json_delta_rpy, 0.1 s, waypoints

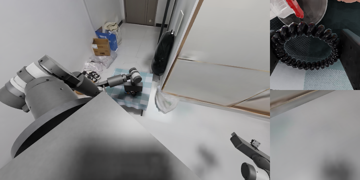R 626 -405 140, 76 -2 -65, -3 -100 1, 86. L 473 380 24, 0 0 -100, 62 -79 0, 49. Base. Head 42 56. Camera 129 52 792, 42 38 -83, 67 -74 0

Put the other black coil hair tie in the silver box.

{"right": {"position": {"x": -0.1, "y": 0.0, "z": -0.5}}, "left": {"position": {"x": -0.9, "y": -1.1, "z": 22.8}, "rotation": {"roll": -0.1, "pitch": -0.1, "yaw": 0.3}, "grip": 0.50}, "base": {"forward": -0.1, "left": 0.0, "turn_left": 0.0}, "head": {"pan": -0.4, "tilt": 0.0}}
